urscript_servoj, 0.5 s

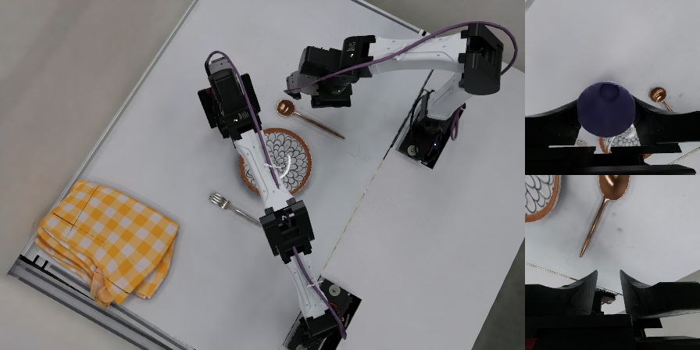R joints 20 89 65 -57 -2 -15, 253 -213 99, 13 10 -99, 58 -81 0, 44. L joints -36 140 130 -42 2 2, 479 -49 94, 47 -38 -80, -62 -78 1, 82. Camera 201 229 1224, 10 -14 -98, -86 -51 -1
servoj([0.3548, 1.5489, 1.1383, -0.9926, -0.0332, -0.2610]) # right
rq_move(139) # right
servoj([-0.6342, 2.4517, 2.2724, -0.7393, 0.0329, 0.0289]) # left
rq_move(37) # left

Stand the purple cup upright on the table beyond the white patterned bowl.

rq_move(138) # right
servoj([-0.6489, 2.4409, 2.2464, -0.6550, 0.0194, 0.0332]) # left
rq_move(76) # left
